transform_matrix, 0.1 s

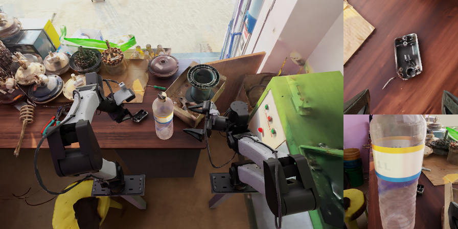R 204 -52 168, 24 97 -9, 97 -24 -1, 97. L 291 217 104, 30 -40 -87, -80 -60 0, 69. Camera -180 6 852, 51 1 -86, -2 -100 -2
right matrix: 0.033 0.971 0.239 0.204 0.083 -0.241 0.967 -0.052 0.996 -0.012 -0.089 0.168; gripper: 0.097
left matrix: 0.519 -0.802 0.297 0.291 -0.693 -0.598 -0.403 0.217 0.501 0.003 -0.866 0.104; gripper: 0.069

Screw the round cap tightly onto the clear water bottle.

done
